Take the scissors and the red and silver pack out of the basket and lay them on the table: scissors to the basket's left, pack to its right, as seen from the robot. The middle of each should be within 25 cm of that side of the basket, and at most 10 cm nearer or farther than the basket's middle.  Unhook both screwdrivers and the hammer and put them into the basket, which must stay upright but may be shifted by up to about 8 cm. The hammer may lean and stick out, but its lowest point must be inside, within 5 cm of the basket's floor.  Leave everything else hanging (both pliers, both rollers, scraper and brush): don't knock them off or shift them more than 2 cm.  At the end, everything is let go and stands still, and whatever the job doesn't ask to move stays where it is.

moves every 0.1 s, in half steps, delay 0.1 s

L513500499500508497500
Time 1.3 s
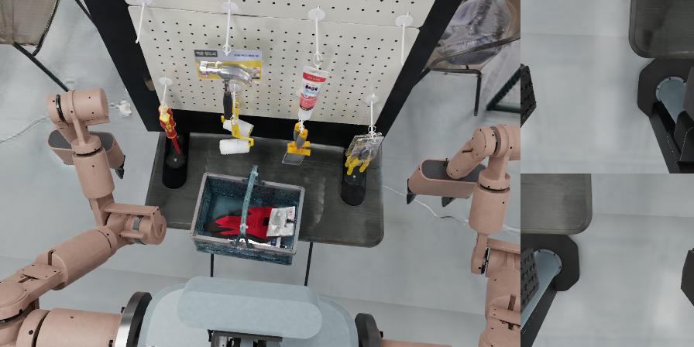C566 R610782360501600502600500491082e624749314 L402785378499600502600501491081e422751333

L527498500502516496500
R496500501 L557500497505536490500
L579500495506552486500
L595502491506558486500
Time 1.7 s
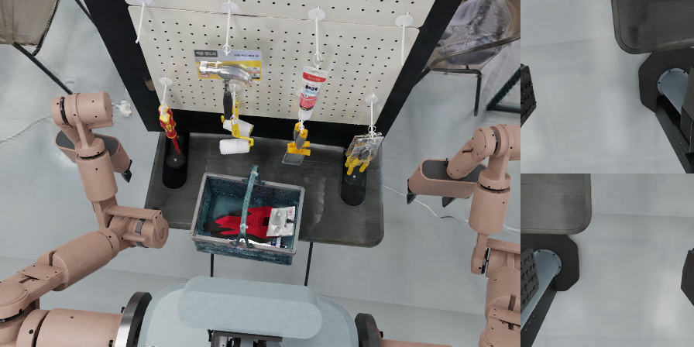C566 R610782360501600502600500491082e624749313 L411786377506600503594495467081e425752332

L601502491506562486500
L602502490506564483500
L602500490506564483500e507508490
L604500489506564483500e500508494
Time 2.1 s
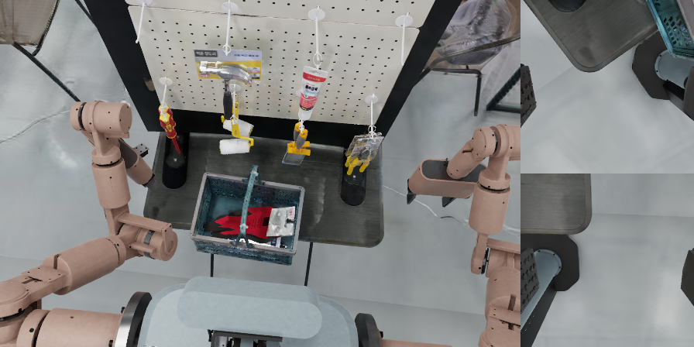C566 R610782360501600502600500491082e624749313 L429786375517599502572489431081e429754329

L601502489505566485500
L601502489505564485500
L602500490506564483500
L597500490505560485500e481498515
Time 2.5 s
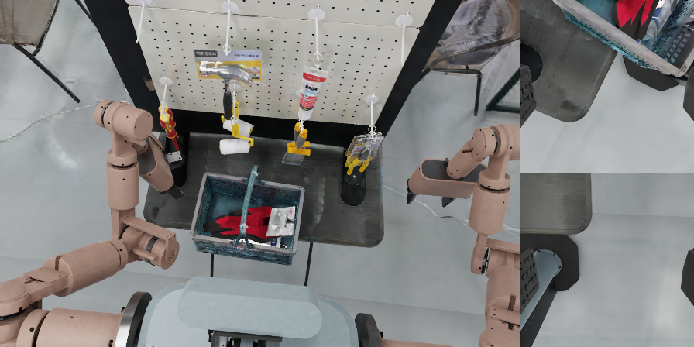C566 R609782360501600502600500491082e624749313 L450787373528596494530486406081e430754328

L591498490505556485500e471496521
L560500494505542490500
L538498497503524494500
L520496501502510496500
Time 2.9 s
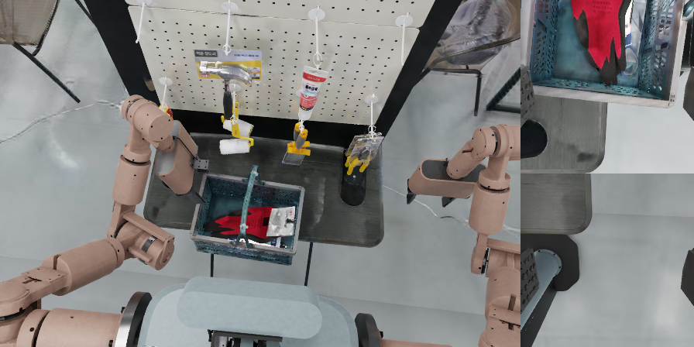C566 R609782360501600502600500491082e624749313 L465788370533593485494486401081e427754330

L508496503e484498509
L503496503e483500508
L500496503
L503496503
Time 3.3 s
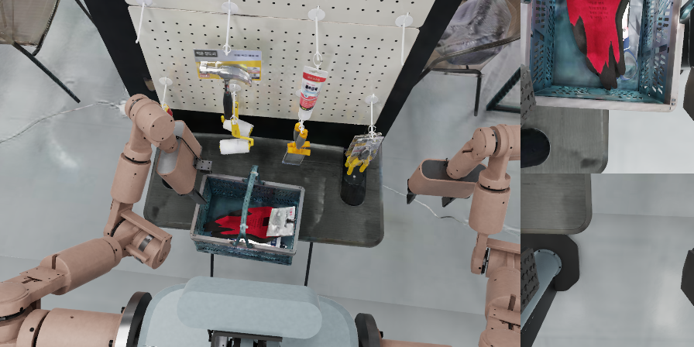C566 R609782360501600502600500491082e624749313 L466789370533593484491486401081e426754331

L504496502
L503496500
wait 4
L501516499500500506500
L503530497501500510500
L506562492502498517500e476518492
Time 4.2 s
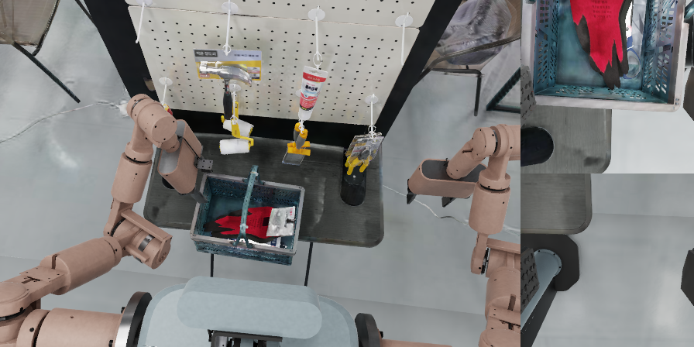C566 R609782360501600502600500491082e624749313 L467790371530594486491488401081e425754331

L508590488500496524500e472522490
L505610485500496530500
L508612485502496531500
L509614481500496530500e505506493
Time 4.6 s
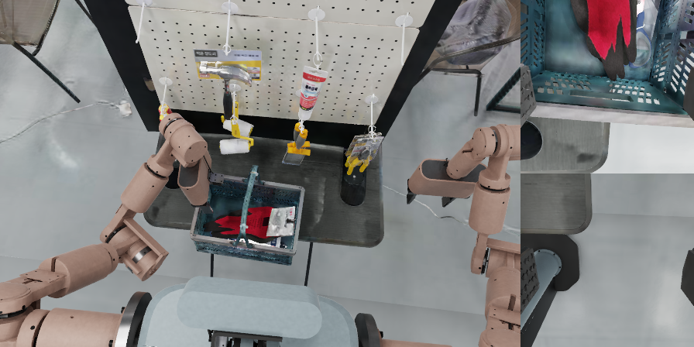C566 R609782360501600502600500491082e624749313 L468808369514598487497488401081e423757329

L511614482500496530500e508498503
L506606486500498530500
L508600488502496528500
L509570489502498520500
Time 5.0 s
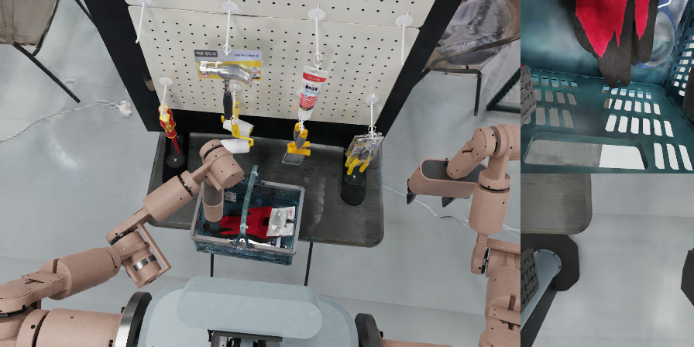C566 R609782360501600502600500491082e624749313 L470834365491599488505488401081e427756328

L509542492501500513500e516478518
L504520496e502482520
L497504503
hold
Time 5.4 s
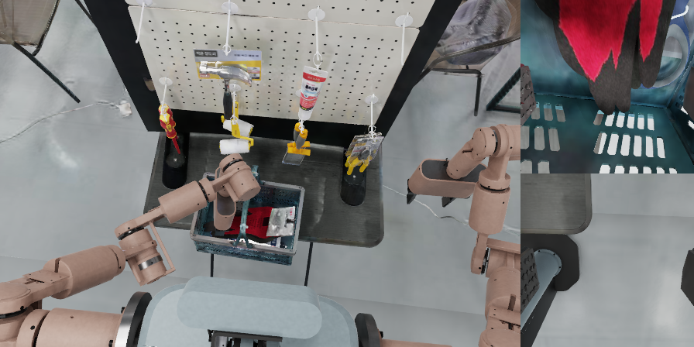C566 R609782360501600502600500491082e624749313 L472839364485598488505489401081e431754329

hold
hold
L499506499
L497514497
L495528494499498499500
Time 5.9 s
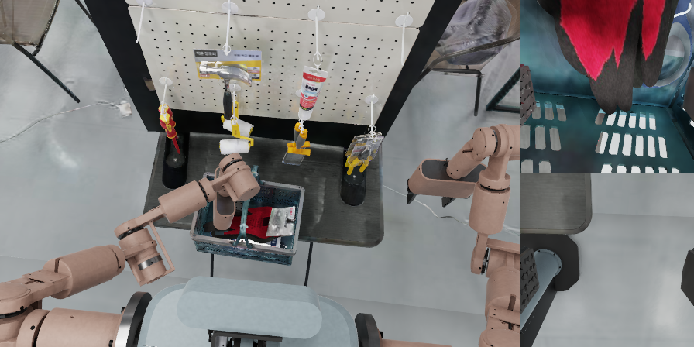C566 R609782360501600502600500491082e624749313 L472840364486598488505489401081e431754329

L493540493e486504502
L492540491e488502505
L492536494
L494526497
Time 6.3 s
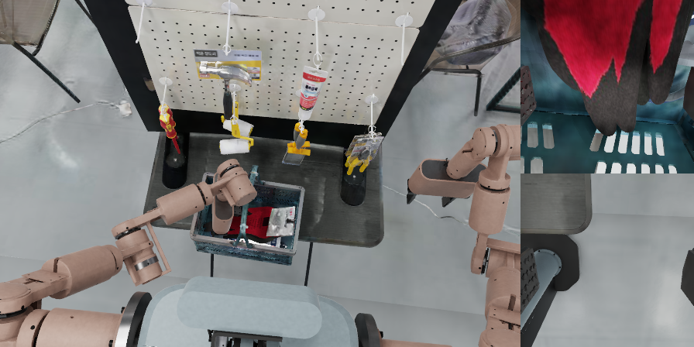C566 R609782360501600502600500491082e624749313 L470847363486598488506488401081e429755329

L497518497
L499508499500500500460
L499502499500500500460
L500500500500500500460
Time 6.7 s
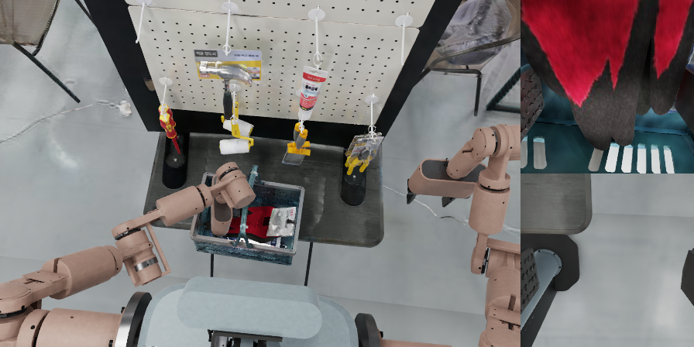C566 R609782360501600502600500491082e624749313 L469850362486598488506488401072e429755329

L501500499500500500460
L501500499500500500460
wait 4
R483500499501500507500 L501492501500500497490
R466502499501500513500 L501484501500498494490
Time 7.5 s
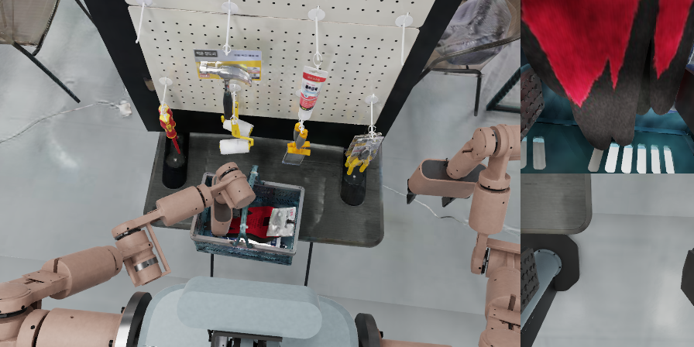C566 R609782360500600502600500491082e624750313 L470850362486598488506489401072e429755329

R428506498500502527493 L501468504500496492490
R397506497503502538493e477526486 L500454506500494489490
R380508496504502545491e474532478 L498438504502494490490
R376508495502502547493 L497428503502496493490
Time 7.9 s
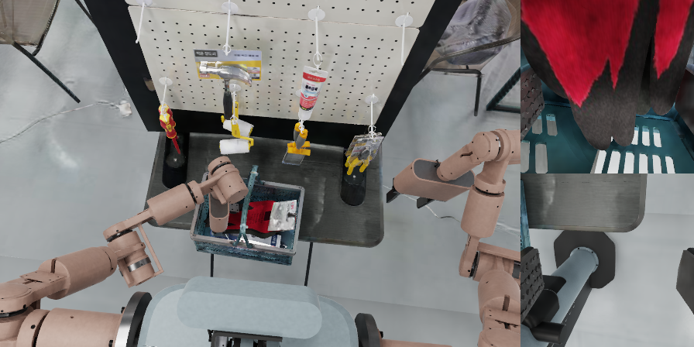C566 R592783360478597504597522490074e618754312 L470842363493599488508489401072e424757329

R374508496502502547491 L498422504
R373506495504502548493 L500418503502498496490e482484522
R370506495502504550491e447548451 L501418504500498494490e482482525
R373508495501504548492e447546445 L496424504500500494490
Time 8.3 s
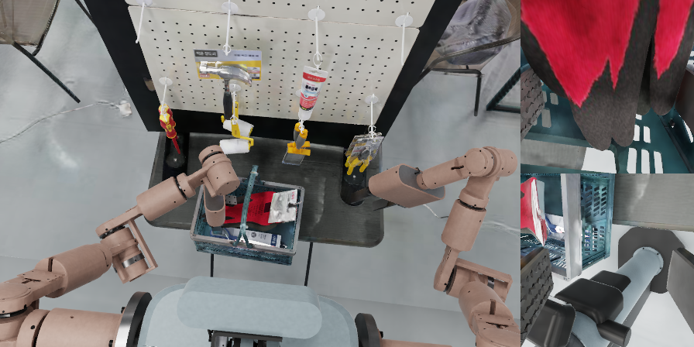C566 R563784359442581508581558489061e605764303 L470824363497599488510488401072e420756332

R379508492502502547491 L498442504
R384506492502502544493 L500464503
R415506494502502531495 L501482501
R448504496499502520500 L501494501e490490512
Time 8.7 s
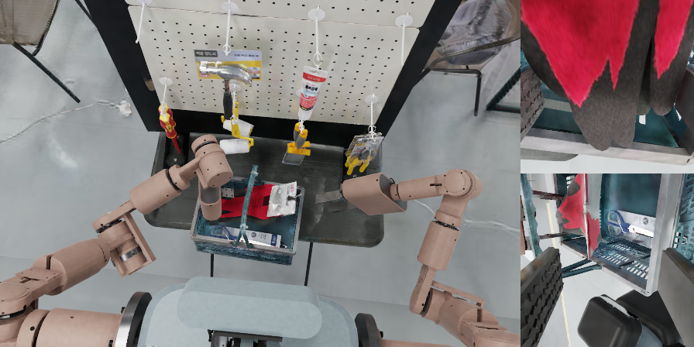C566 R542786358423563510562578489053e595771295 L469816363499599488510488401072e418754334

R475500499500500508500 Le487492512
R493500498
hold
hold
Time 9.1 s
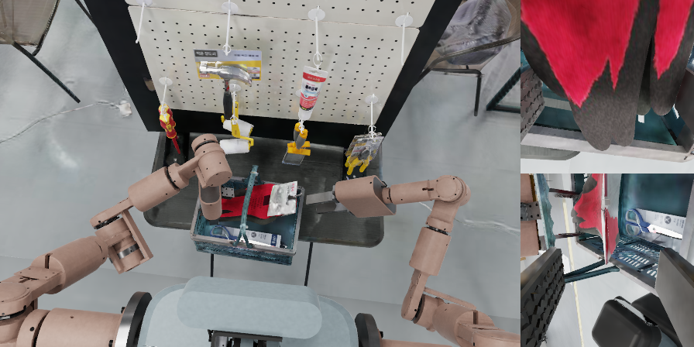C566 R537786358419558510557581489051e591772292 L470816363499599488510488401072e417753335

hold
R493506501
R484510501
R466520501499500501489
R452528504499500501489
R445532505500500500488
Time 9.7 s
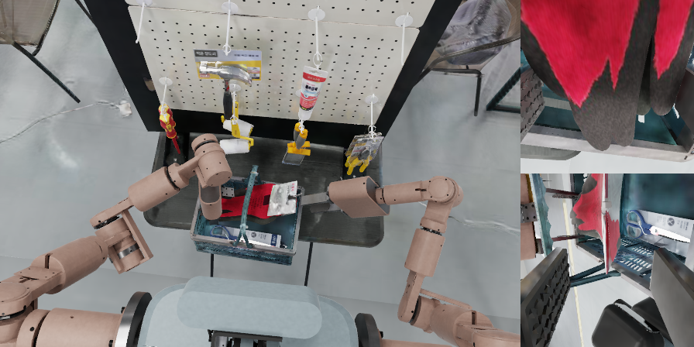C566 R532789359419558510557582489044e589773291 L470816363499599488510488401072e417753335

R445532505500500500491
R459524503499500501493
R476514500499500501495
R489506500500500500468
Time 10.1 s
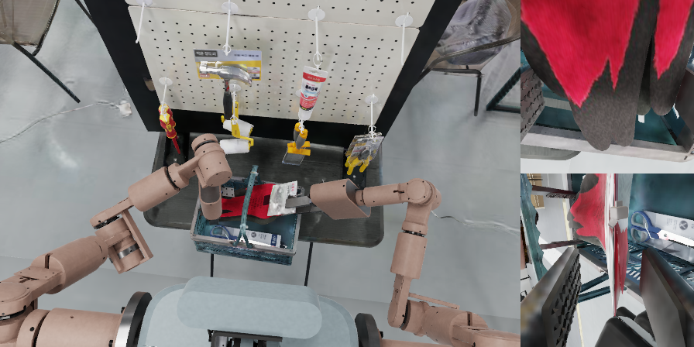C566 R523795360419557510556582489032e583773288 L470815363499599488510488401072e417753335

R497502500500500500469
R500500500500500500493
hold
hold
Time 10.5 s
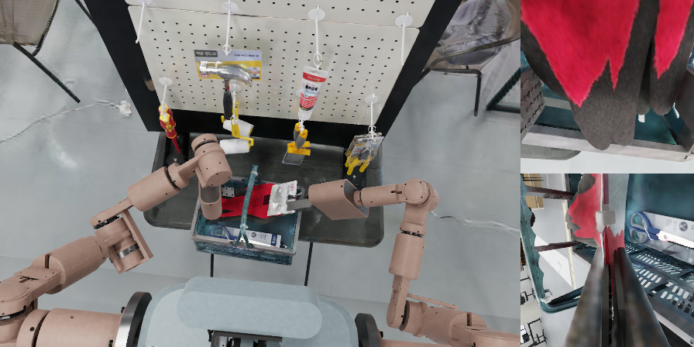C566 R522796360419558510557582489001e583773288 L470815363499599488510488401072e417753335

hold
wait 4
L500500500500498500514
L500500500500498500510
L500500500500500500506
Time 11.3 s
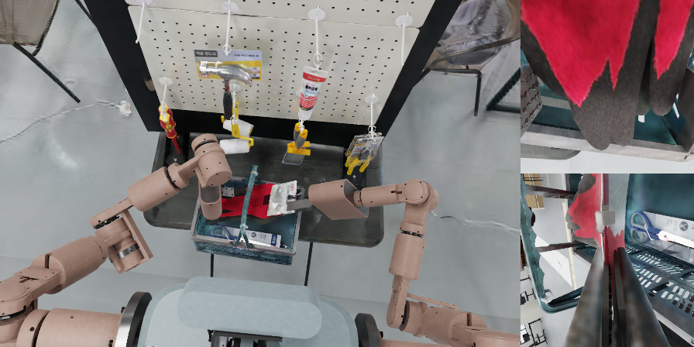C566 R522795360419558510557582488001e583773288 L470815363499599488511488401084e417753335

hold
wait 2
R513500496501500501500
R529500493501500504500
R563502486498502507500
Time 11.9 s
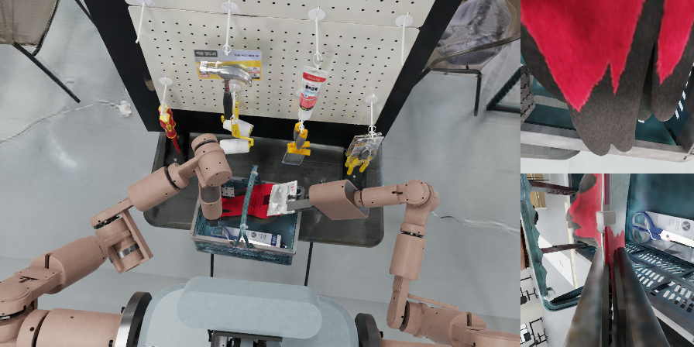C566 R524795359418556510555583489001e585774287 L470815363499599488511488401083e417753335

R589502478497502511500
R606502476498502513500
R609502476498502513500
R615506481501506507500 Le491494508
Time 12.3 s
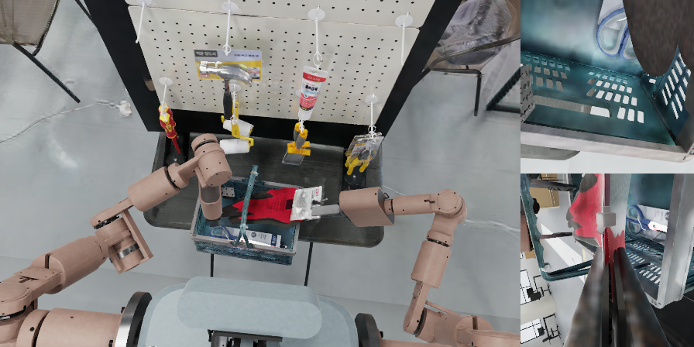C566 R541794355414549510548587488001e594775284 L470815363499599488511488401083e417753336

R621506487506508503500 Le491494508
R625508494510510499500 L499512501500502500493
R626510498511512498500 L501522499500504500493
R629510498511512498500 L504544499501510499483
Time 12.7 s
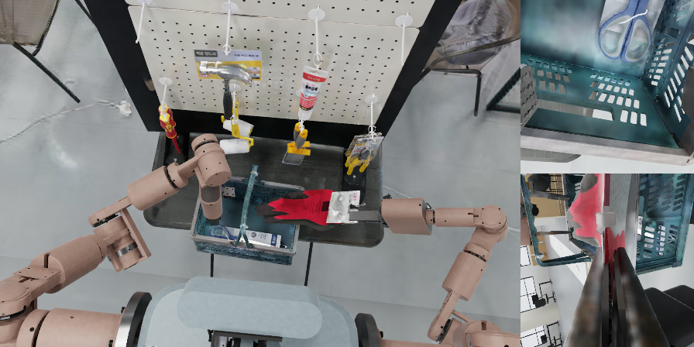C566 R569796353414546520546589491001e610776279 L470817364499599489509489401077e416753336

R629510498511510498500 L504564499501516499485
R625514500511512498500 L503576497501516499478
R616518499511512498500 L503578497501516499481
R584540499509508498500 L503576497500516500478
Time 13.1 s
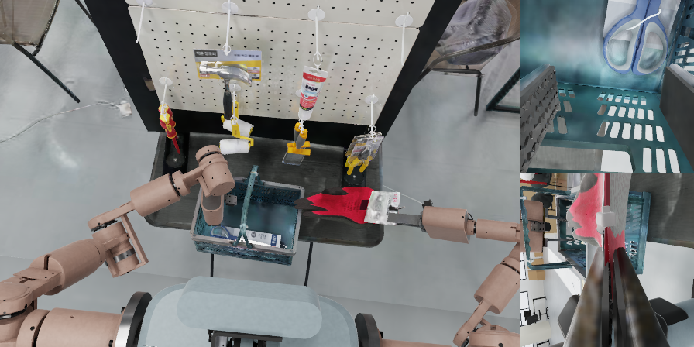C566 R592798353416545529546589496001e621774275 L471829364500600490497490401052e416755334

R557562500504506499500 L504572499499516499483e515516478
R526584498 L503550497499512499487e515516478
R507598499 L506532495500504500492
R499604499 L504516499
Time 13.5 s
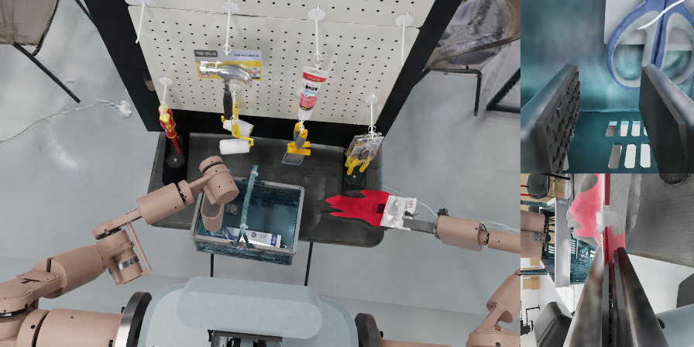C566 R602815353417545534547588498001e626772274 L471843364499600490487490401029e418758330

R496606498 L501504499
R494596500
R496582501
R499554501
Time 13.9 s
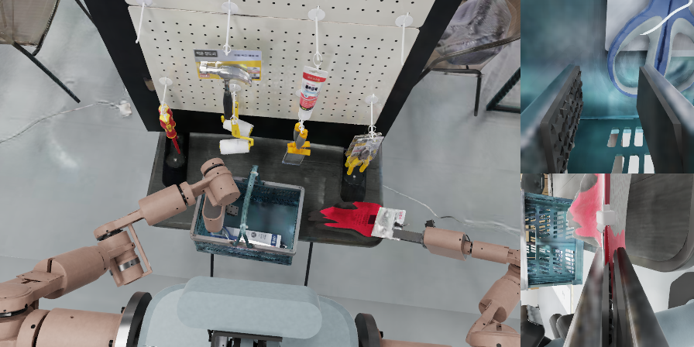C566 R601834352417545534547588498001e626771277 L471844364498600490487490401029e418758330

R501532501
R501518501
R499510501
R501504501 Le503506492
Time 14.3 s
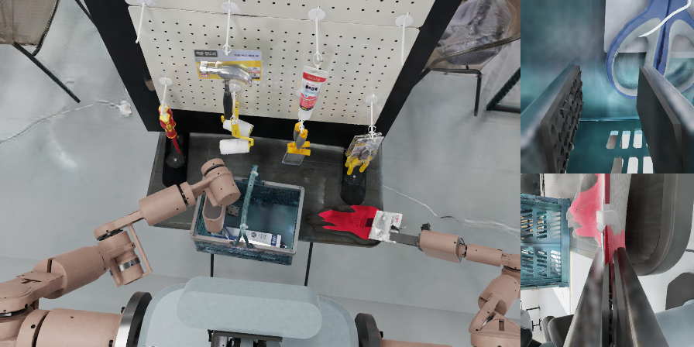C566 R601840353417544534546589497001e628769282 L472844363498600490487490401029e418758330

Le503506492
hold
hold
hold
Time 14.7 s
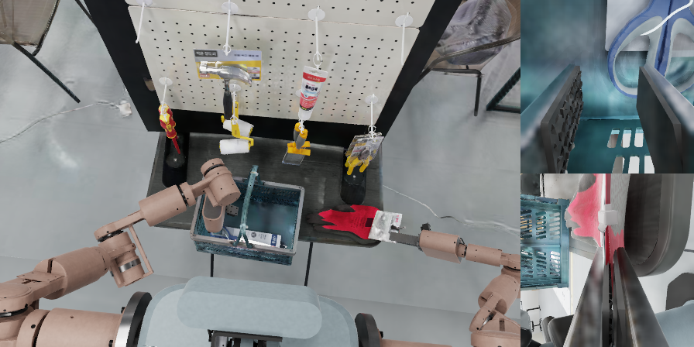C566 R601841353417544534546589497001e628769282 L471844364498600490487490401029e419759329

hold
R500500500500500500526 L499500501500500500493
R500500500500500500526 L499500501500500500493
R500500500500500500510
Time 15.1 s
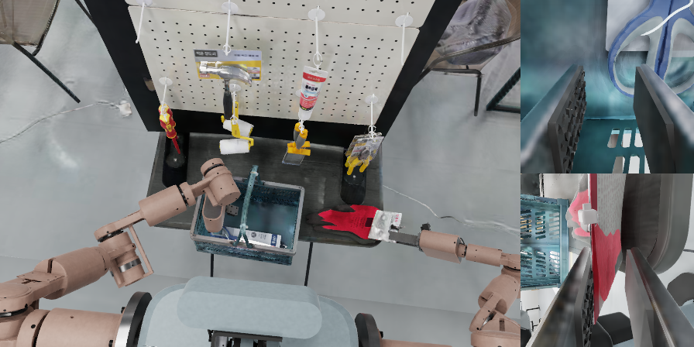C566 R601841353417545534546589497021e628769282 L471844364498600490487490401024e419759329

hold
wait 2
R507496496 L503508497499502499500
R516492494 L503514494
R536480486500500500512 L505524493497502500500
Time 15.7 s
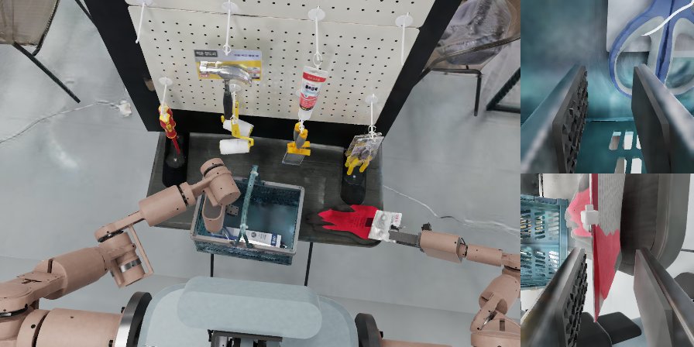C566 R602840352417545534547588497026e629769282 L472845364499600490486490401023e419759329

R553470478500500500512 L506532492496504501500
R556452478500500500514 L503528494
R553438481500500500510 L501522499
R546430482500500500512 L500516500
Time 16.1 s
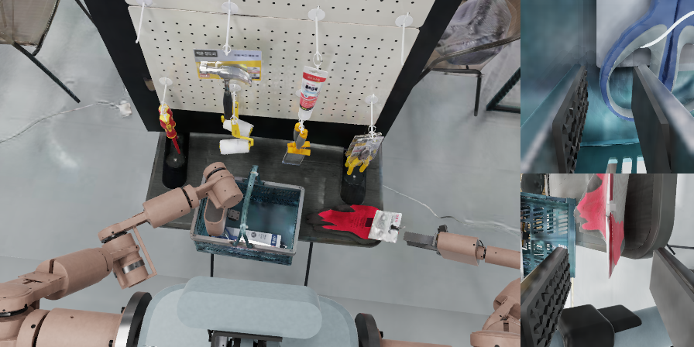C566 R612832349417545534546589497046e634767279 L472851362498599488485488402023e421759328

R542428483499500499510 L501510499
R527448488501500499507 L501504499
R517466492
R509486495 L500500503500500500478
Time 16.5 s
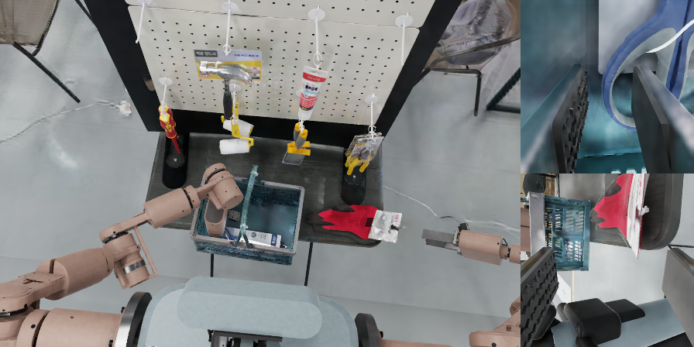C566 R620819346417545534547588497060e638767274 L472852362498599488485488402023e422759328

R503496497 L500500503500500500478
L501500501500500500493
L500500500500500500493
L500500500500500500493
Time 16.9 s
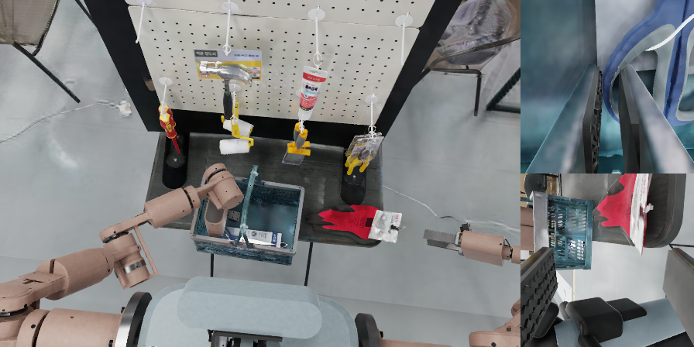C566 R620818346417545534547588497060e638767274 L472852362498599488484488402008e421759328

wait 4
L499484501
L499468501501498499493
L496438504
L491412505503496500493
L493398507504496499493
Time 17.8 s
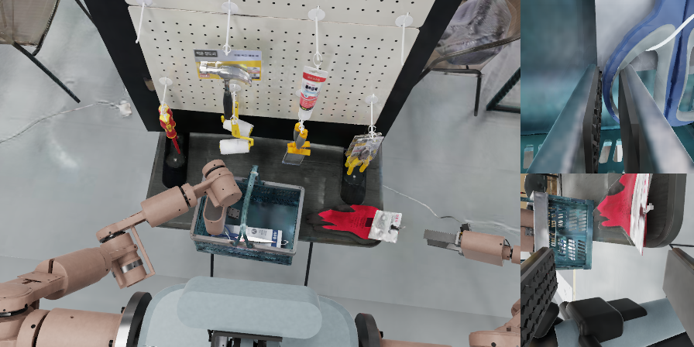C566 R620818346417545534547588497060e638767274 L472840362499599489486489402008e419758329

L493392507504496499493
L491390508504496499493
L493390510504496499493
L478404509503494500493
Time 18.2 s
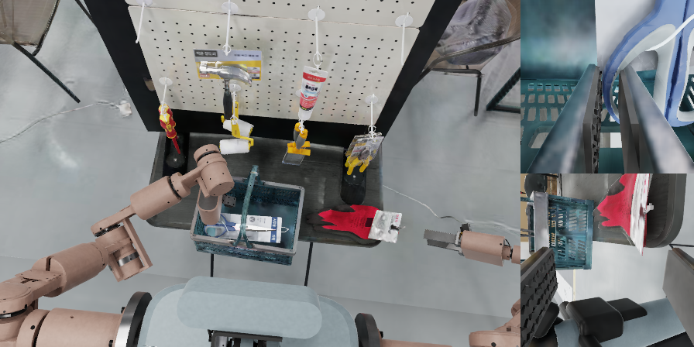C566 R620818346417545534547588497060e638767274 L470820363499600491489491401008e417756332

L466416510503492500493
L420454511500484500493
L378492512496478501493
L357508510493476501493
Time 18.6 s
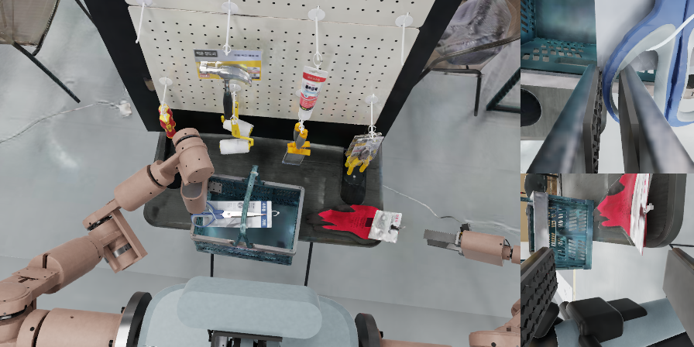C566 R620818346417545534547588497060e638767274 L459806366501600492498492400008e411755335

L357510510493474501493
L355508508494474503493
L355508508494476503493
L355508511493476501493
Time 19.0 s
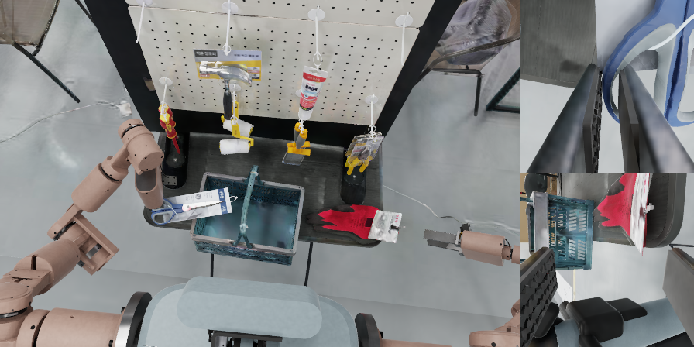C566 R620818346417545534547588497060e638767274 L430808368502599488516487402008e391758331

L357508510494474500493
L378528506496466501493e439512461
L404548502497460503493e464522455
L448582494501444501493
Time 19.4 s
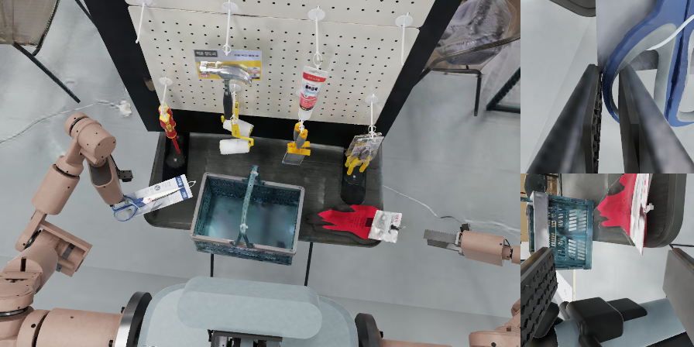C566 R620818346417545534547588497060e638767274 L404811369505599485537484408008e376759324

L478608488504432502493
L504612483506430500493
L519606482504430502493
L539588480500432500493
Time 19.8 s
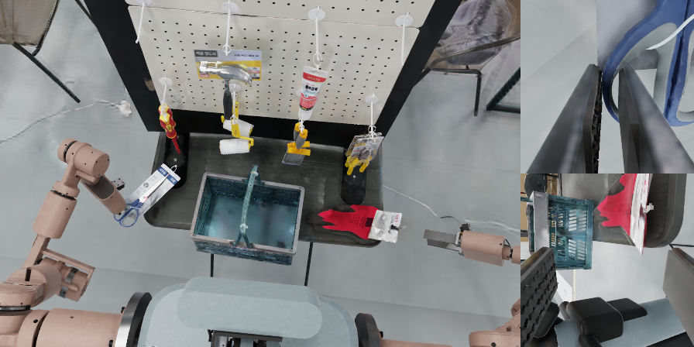C566 R620818346417545534547588497060e638767274 L400832368509599493577488438008e378768310

L555572480499430499493e592540443
L555558482499440499493e590530453
L550552487500448497493
L533540491501474499493
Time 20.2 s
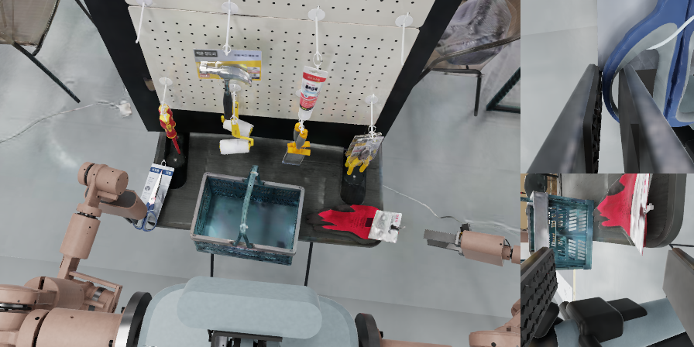C566 R620818346417545534547588497060e638767274 L410846365511599498598489481008e393776300

L513530493
L500520497
L499512499
L500506500
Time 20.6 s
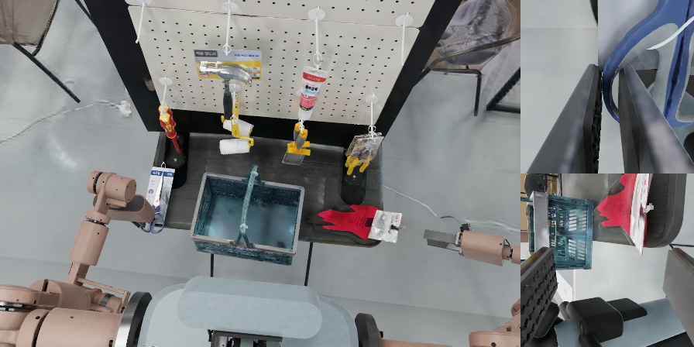C566 R620818346417545534547588497060e638767274 L413852364512599499599488488008e397777297

hold
hold
hold
hold
L500500500500500500515
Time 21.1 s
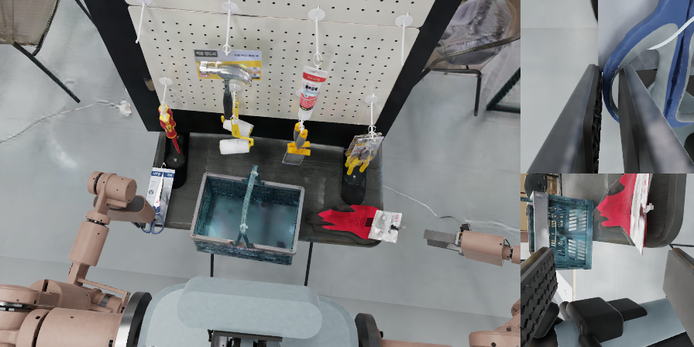C566 R620818346417545534547588497060e638767274 L413853364512599499599488488008e397777297

L500498500500500500515
L500500500500500500507
hold
hold
